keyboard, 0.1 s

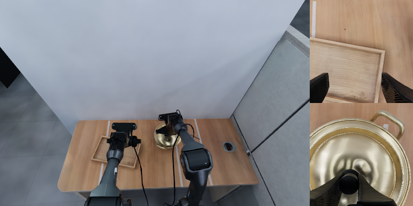R 107 854 504, -5 97 24, 98 0 18, 22. L -129 793 414, -1 91 42, 100 1 1, 72. Camera 952, 2 75 66, 100 -3 0

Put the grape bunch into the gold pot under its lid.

R> x22
